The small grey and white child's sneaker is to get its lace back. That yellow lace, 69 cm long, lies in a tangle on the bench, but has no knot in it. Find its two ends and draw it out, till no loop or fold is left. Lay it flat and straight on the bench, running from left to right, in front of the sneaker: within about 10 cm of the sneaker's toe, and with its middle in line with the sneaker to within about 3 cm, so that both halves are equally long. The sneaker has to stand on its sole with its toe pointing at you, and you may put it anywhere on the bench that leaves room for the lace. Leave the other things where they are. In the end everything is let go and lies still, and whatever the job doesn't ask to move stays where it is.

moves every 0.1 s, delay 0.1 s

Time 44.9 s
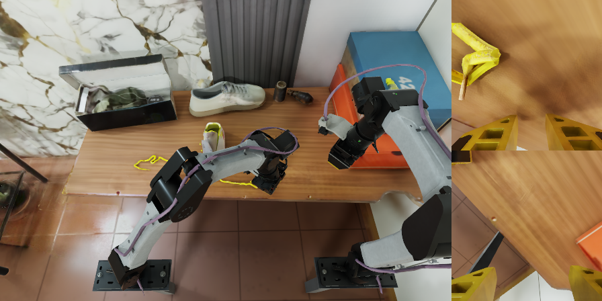C559 R577665346487599510565501576050 L534704340523597500560486579021

R500500500500500500481 L441433499502501514500
R500500500500500500495 L430428502503500513500
L421430506503498511500
L414441505503496511500
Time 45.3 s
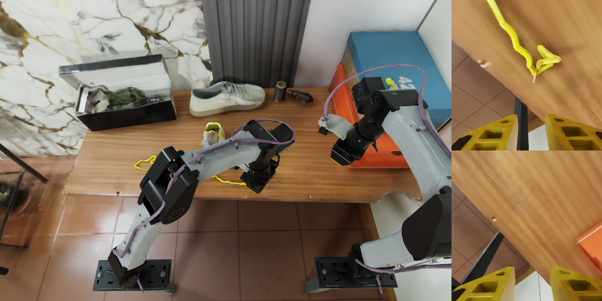C559 R577665346487599510565501576027 L520692337509600497562497578021

L411456503502494511500
L412465503502493509500
L413471505503492505500
L415475507504491503500
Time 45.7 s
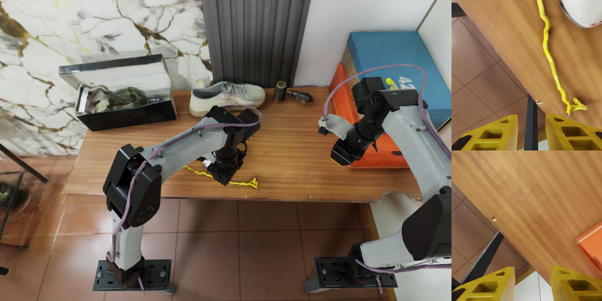C559 R577665346487599510565501576027 L494684339499600494554505584021

L418480510506490501500
L423484514507491500500
L427491518507491500500
L430495522508492500500
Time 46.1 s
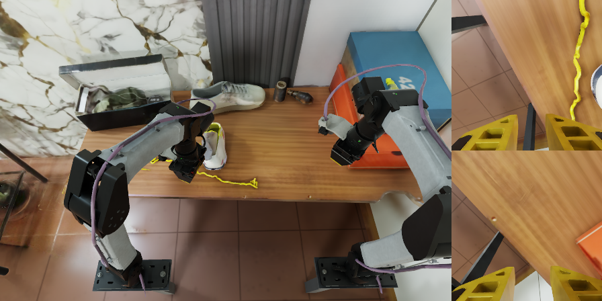C559 R577665346487599510565501576027 L471683340498600492542508590021

L434500524508494501500
L437502526509495501500
L439504528509495502500
L439507529508495502500
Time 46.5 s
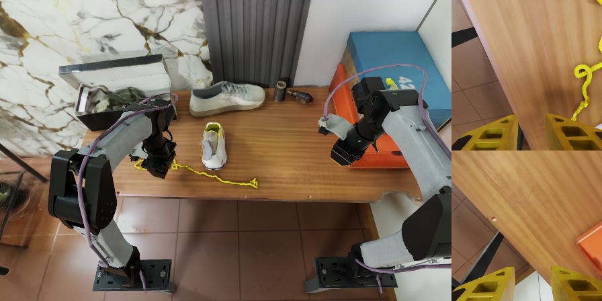C559 R577665346487599510565501576027 L448688347500600492528507596021

L438511529507495503500
L437514529505494503500
R479508498499504498500 L455506522505498503500
R459515497497508497500 L474495518506501504500
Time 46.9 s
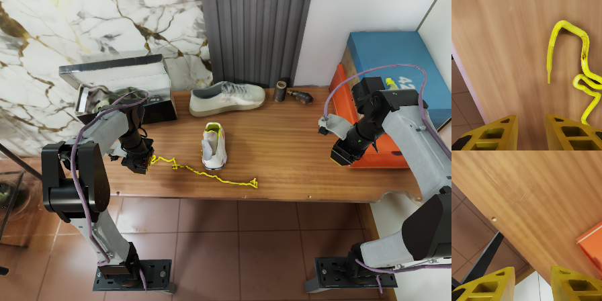C559 R576665346487599510565501576027 L430696353502600493518507598021

R442522495495512496500 L488485515507503504500
R440526496494517495500 L493483514507503504500
R443528498494521494500 L492482513507502504500
R444526499495523494500 L492482512506502504500
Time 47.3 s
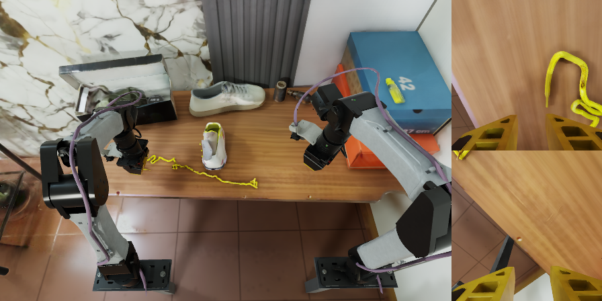C559 R558671344491600504568503573027 L427697354502600493518506598021

R443523501497523494500 L493484510505501503500
R441519504499523495500 L495488505504501502500
R445522504500521496500 L497491500
R450525503500518496500 L499494498
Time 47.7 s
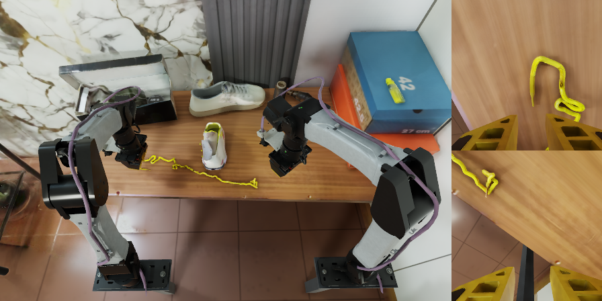C559 R538679343498600499579503561027 L426694358499600498520502598021

R460531502501514497500 L500497498
R466534503501510498500 L500501497
R479524505502507499500 L500502498
R488513506503505500500 L500502498
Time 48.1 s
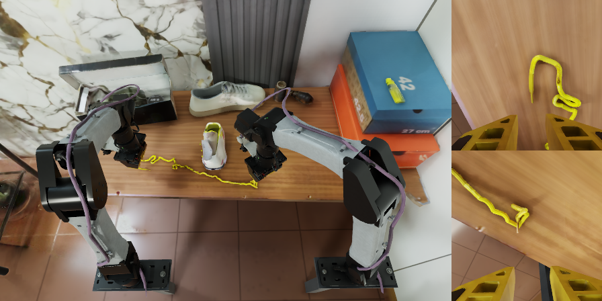C559 R526687342500600497585501553027 L425693358499600500520501598021

R495504507503504500500 L501502499
R497501505503502500500 L501502499
R498501504 L501502499
R498501503 L500502499
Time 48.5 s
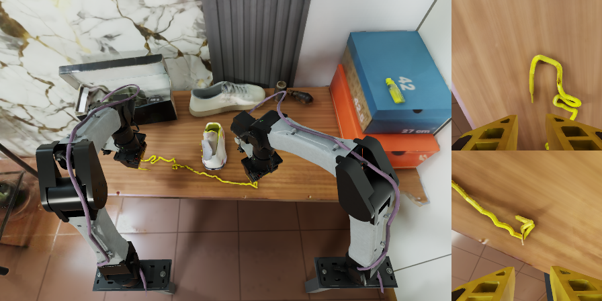C559 R523691343500600498587501550027 L425693358499600500520501598021

R499501502 L500502499
L501502499
L501502499
L501502499
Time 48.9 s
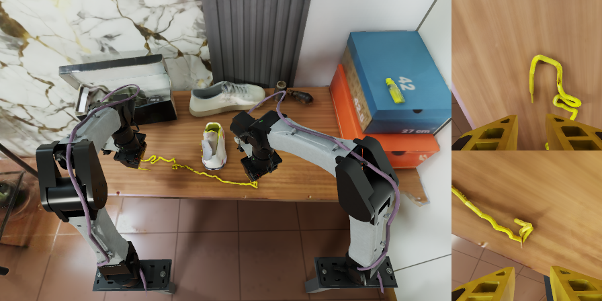C559 R523691344500600499587500549026 L425693358499600500520501598021

L500502499
hold
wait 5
R499505498500510500489
R498510497500520500489
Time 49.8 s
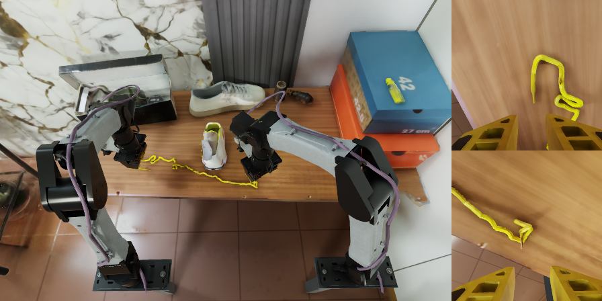C559 R523691344501600500587500549024 L425693357499600499520501598021

R498515495499528500495
R500520492499533499500
R501521491498535499500
R501521491499536499500
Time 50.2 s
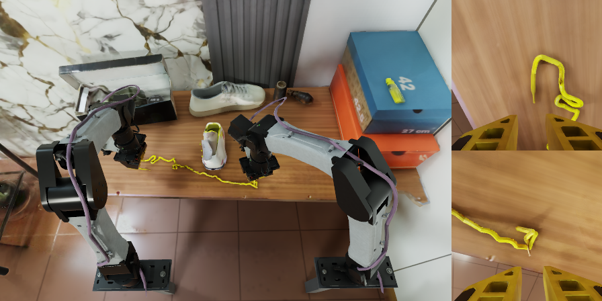C559 R521693343500600500595500530016 L425693357499600499520501598021

R501514495499527500500
R502510496500517500500
R502506498500509500500
R503505497499505499500
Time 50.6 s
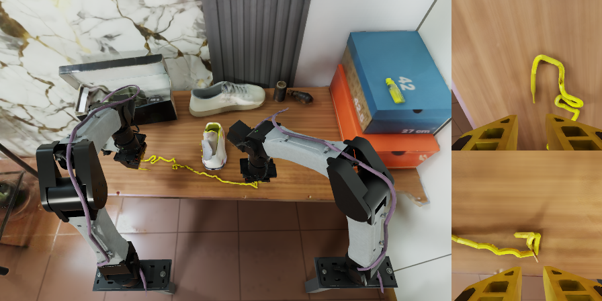C559 R521697342501600500600499503016 L425693357499600499520501598021

R503503497
R504503496
R504503496
R504503496
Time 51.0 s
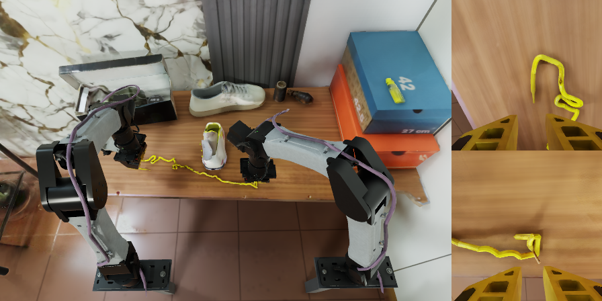C559 R521698342500600500600500499016 L425693357499600499520501598021

R502501498
hold
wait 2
R501507499 L501511501500499500500
R501513499 L501519501500498499500
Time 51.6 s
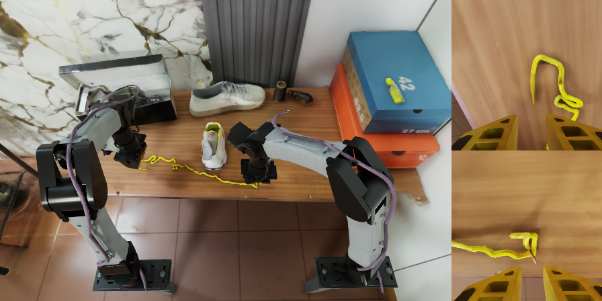C559 R521699341501600499600499499016 L425693357499600499520501598021

R501513499 L501519501
R499512501 L501518504
R497509503 L500514506503498500500
R497507503 L500514506503497500500
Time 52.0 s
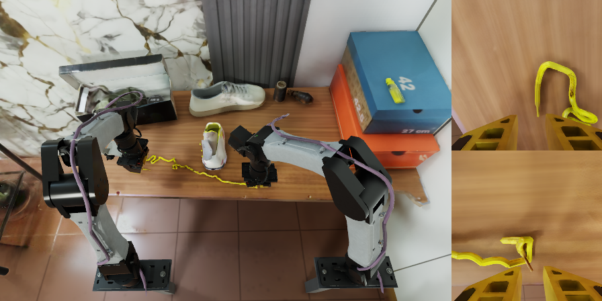C559 R522702340502600498600498499016 L426700357500600497520503598021

R497506502 L501511505502497500500
R498506502 L500509505502498500500
R498507502 L500508504
R498507502 L501508502
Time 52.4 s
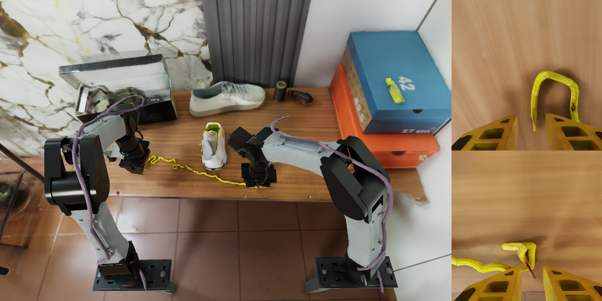C559 R522703340502600498600498499016 L426703357500600498519502598021

R499508501 L501508502
R498508502 L500508502
R499507502 L500507502
R498505502 L501504502
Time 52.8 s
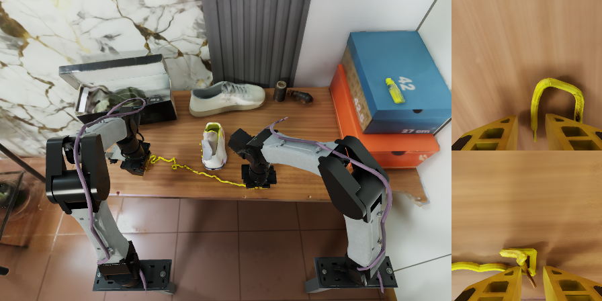C559 R522705340502600498600498499016 L426706357500600499519501598021

R499505501 L501504502
R499505501 L500504502
R499504501 L500504502
R499504501 L500504502
R500504501 L501504502
R500504501 L501504502
R500504500 L501504502
R500504501 L500504502
R500504501 L500504502
R500504500 L501504502
R500504501 L500504502
R500504501 L500504502
R500499501 L501502502501499500479
R500494501 L501500502501499500479
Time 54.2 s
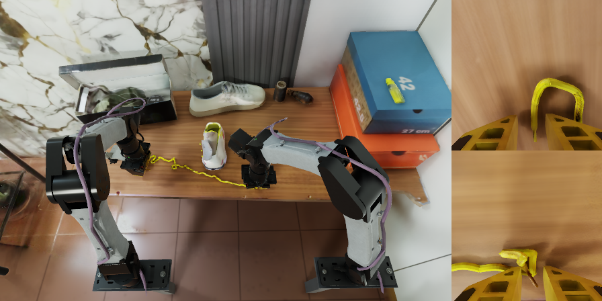C559 R522706340502600498600498499016 L426706358500600499519501598014

R500494501 L500499499500499500493
R500495501 L501499498
R499495501 L501499498
R499495502
R499495502
R499495502
R498495502
R498495502
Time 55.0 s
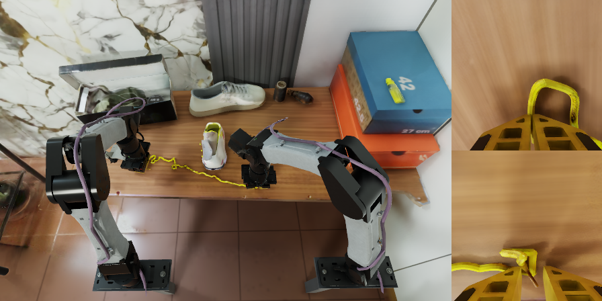C559 R522705340502600498600498499016 L426706358500600500518500598001

R498496502
R498496502
R499496501
R500497501
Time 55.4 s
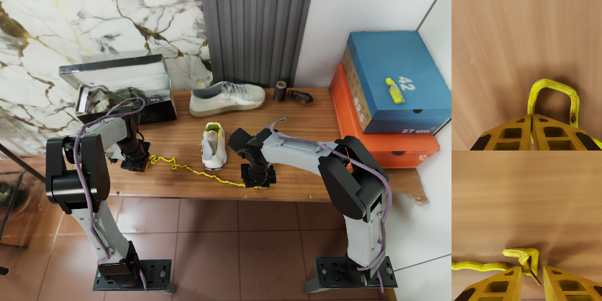C559 R522705341501600499600499499016 L426706358500600500517500598001

R501498500
hold
hold
hold
hold
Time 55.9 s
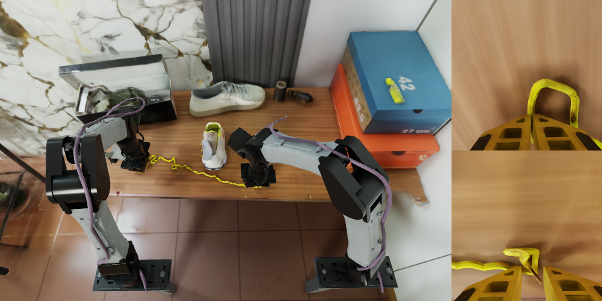C559 R522705341502600499600498499016 L426706358500600500517500598001

hold
hold
hold
hold
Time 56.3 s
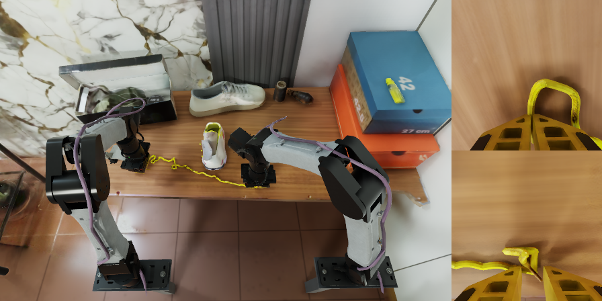C559 R522705341502600498600498499016 L426706358500600500517500598001

hold
hold
hold
R499498500500499501484 L499491495501514500499
R499498500500500501484 L499482489501528500499
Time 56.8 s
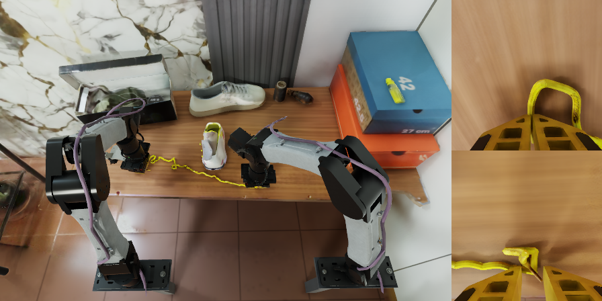C559 R522705341502600498600498499010 L426706357500600499518501598001

L497480486501541500499
L495481489502548499499
R505491499500497500500 L492489491503553499499
R510484499500495500500 L490495490502555499499
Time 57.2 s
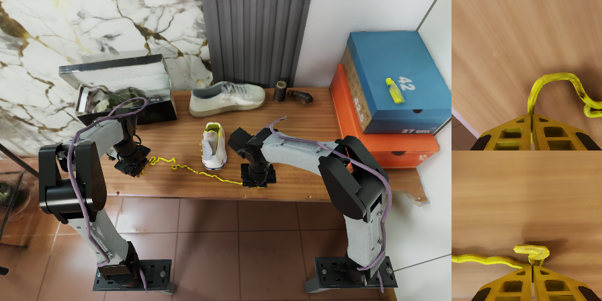C559 R522705341502600498600498500001 L425702352501600498551501586001

R515484500501485500499 L490497491502556499499
R520488502501475500499 L490496494504557499499
R524497502500468499499 L489495496505557499499
R527504500499464498499 L489495498505557499499
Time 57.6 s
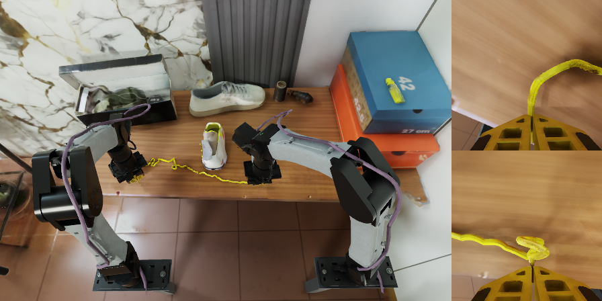C559 R525699342500600500599500514001 L422702346503600495587500550001

R525505500499461498499 L488495502506557499499
R523504502500460499499 L488496503506558500499
R520502504500459500499 L487497504506558500499
R520502504501459500499 L486496507506558500499
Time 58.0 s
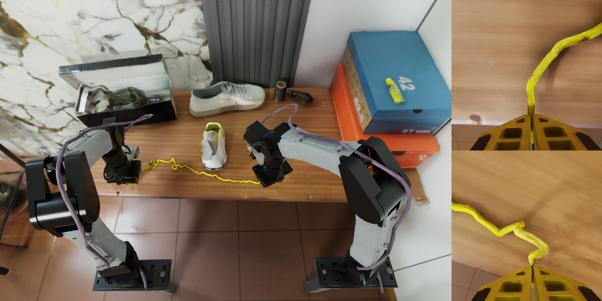C559 R532700342501600499588500548001 L420702342504600493600496499001

R520503504501459500499 L485496510507558500499
R521503503500459500499 L485496510507558500499
R521503504501459500499 L485496510507558500499
R521503505501459501499 L485496510506558500499
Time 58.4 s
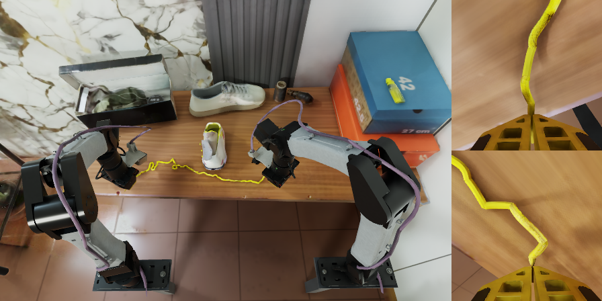C559 R539700343501600499564500577001 L417702341504600492585492448001

R521503503501459500499 L485496511506557500499
R520503504500459500499 L484496511506558500499
R520503503500459500499 L484496511506557500499
R520504503500459500499 L484496511506558500499
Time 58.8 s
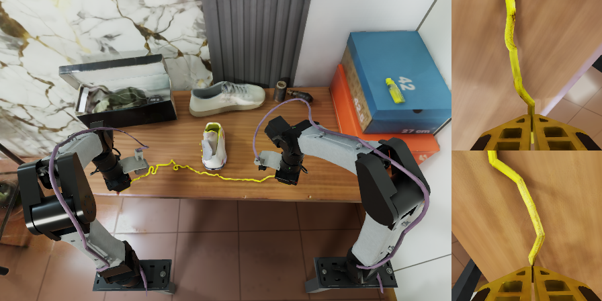C559 R546700344501600500531500595001 L414702341504600491547491412001

R515504500500470500499 L487496512506543501499
R508503499500481500499 L491496513506527501499
R503503498500489500499 L493496514506515502499
R502503497500494500499 L493496513506508502499
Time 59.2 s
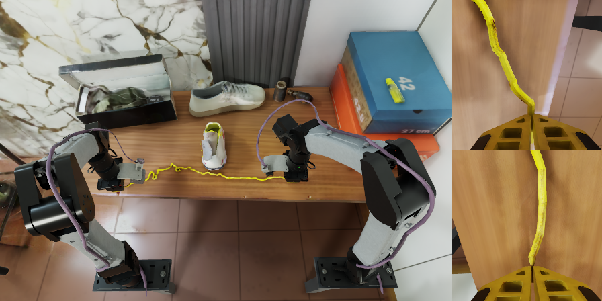C559 R550700345501600500504500600001 L412702340504600491511491401001

R502503497 L494496513506505502499
R502503497 L494496513506503502499
R502503498 L495496511505501502499
R501502499 L495496509504500501499
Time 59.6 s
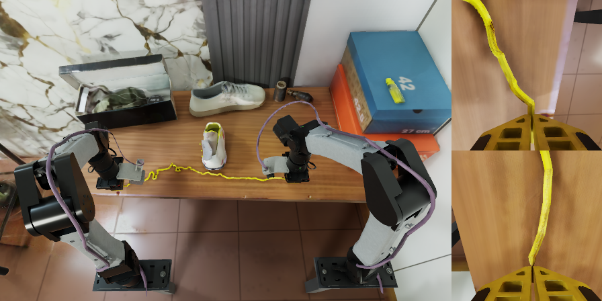C559 R550701345501600500500500600001 L412702342503600493505493400001

L497496507
L498496505
L500498503
hold
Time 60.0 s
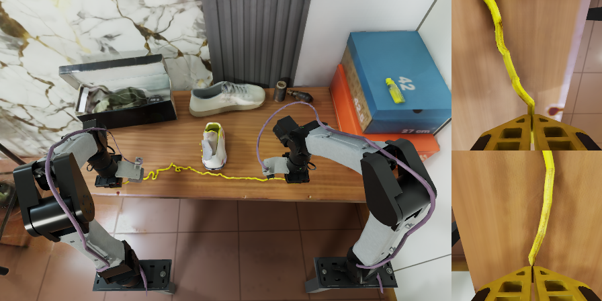C559 R550701345501600500499500600001 L411701344502600496505496400001

hold
hold
R515499500 L498500499
R530499501 L495500499
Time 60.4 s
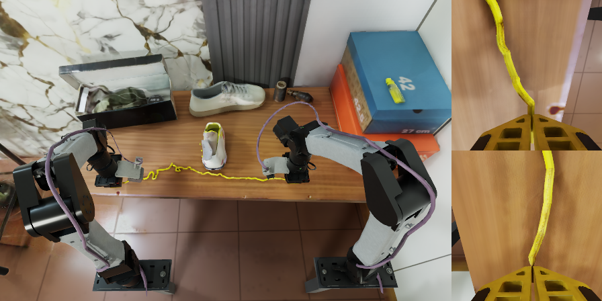C559 R550701345501600500500500600001 L411701344502600497505496400001

R538498502 L494500499
R537498503 L493501499
R532499502500497500499 L495502498
R528500501499496500499 L495503497
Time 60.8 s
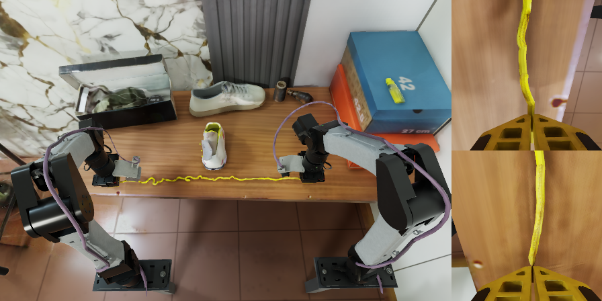C559 R563700345501600500504500600001 L408700344501600498506498400001

R523500500499496500499 L496503497
R515500500500496500499 L498503498
R511503499500496500499 L496507498
R509505499500496500499 L494510497
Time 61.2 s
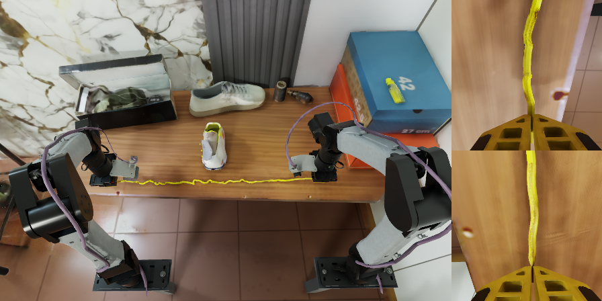C559 R570700345500600500503500600001 L407700344501600498506498400001

R507506500 L494511496
R504507501 L496514497497500499499
R501508501 L499516497497501499499
R501510500 L499518497497500499499
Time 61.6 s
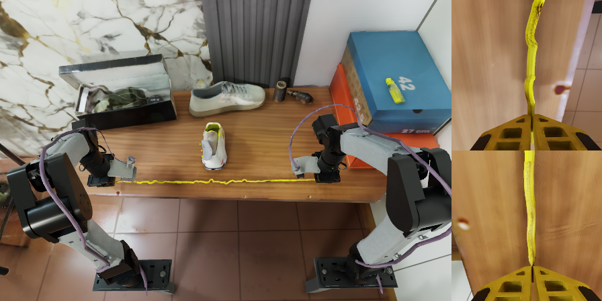C559 R572701345500600501501499600001 L405700344501600499506499400001

R502509499 L500517496497500499499
R502510499 L500518495497500499499
R502511499 L501519493496500499499
R502510498 L501518493496500498499
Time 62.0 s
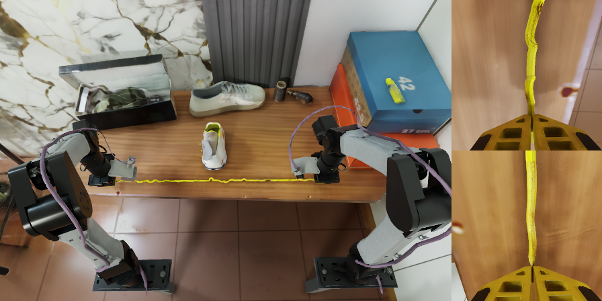C559 R572703345499600502500498600001 L405702345501600500506500400001

R502509498497500499499 L501516493496500498499
R502508497496500499499 L501514492496500498499
R503508497496500499499 L501513492496500499499
R503508496496500499499 L502513492496500499499
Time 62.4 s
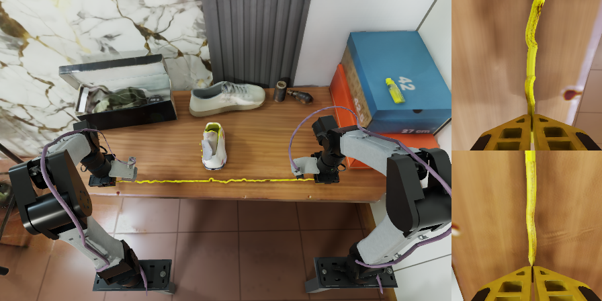C559 R572703346499600503500497600001 L405703346501600500506500400001

R503508496496500499499 L501511493496500499499
R502507497497500499499 L500507495
R501504498 L499502498
hold
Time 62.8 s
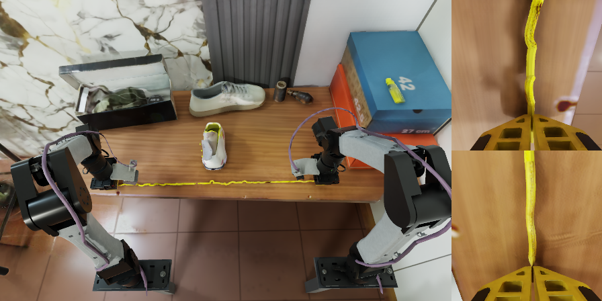C559 R573705345500600500501500600001 L405706344502600496506496400001

hold
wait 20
R500499500500500500540 L500499500500500500540
R500498500500500500540 L500498500500500500540
R499496500500500500540 L501496501500500500540
